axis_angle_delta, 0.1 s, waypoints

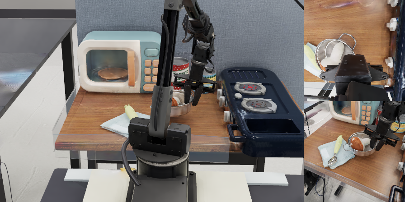R 313 -60 57, 2 15 -99, -5 -99 -15, 8. Camera -735 -34 495, 92 6 -39, 7 -100 0

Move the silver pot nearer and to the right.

position: -0.6 -1.1 -2.9; rotation: 0.29 0.93 0.20 0.7; gripper: 0.0
